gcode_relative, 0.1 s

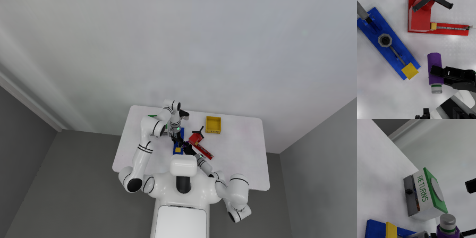R 332 7 167, 74 58 -36, 52 -14 84, 31. L 307 50 244, -27 -8 -96, -56 -80 22, 41. Camera -170 18 1379, 51 3 -86, 6 -100 0

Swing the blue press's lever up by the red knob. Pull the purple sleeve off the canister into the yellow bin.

T1 G91 G1 X0.0 Y0.0 Z0.0 A0.0 B0.0 C0.0 S18.3
T2 G91 G1 X3.4 Y-5.6 Z-9.7 A0.0 B-0.1 C0.0 S40.4
